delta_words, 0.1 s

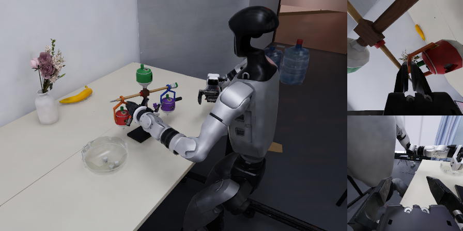R 148 584 1034, -16 1 -99, -99 0 16, 76. L -168 560 986, -58 1 81, -45 83 -33, 5. Camera 718, 0 52 85, 100 0 0

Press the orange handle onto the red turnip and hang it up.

R right 0 open 1 L right 1 down 4 tipnear 1 close 5
